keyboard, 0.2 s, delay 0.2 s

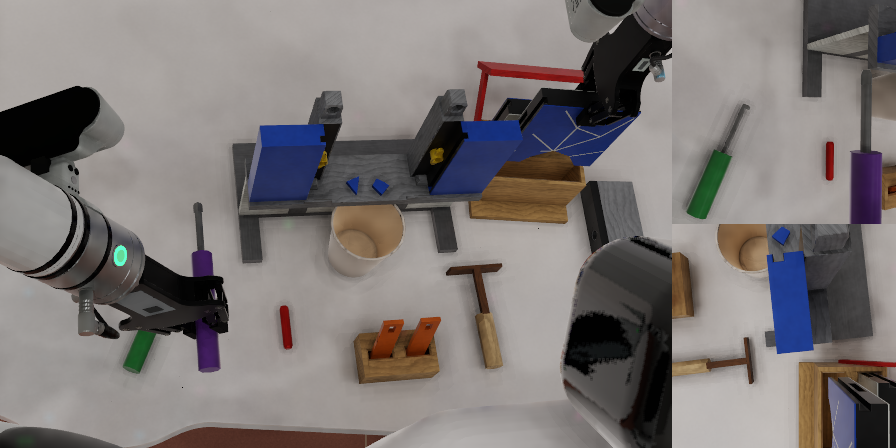R 361 666 432, 1 100 0, -2 0 100, 20. L 21 723 219, 50 87 3, 86 -50 11, 17. Camera 860, 17 90 40, 98 -18 0

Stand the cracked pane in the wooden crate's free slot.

R> f6 x20 L> x17
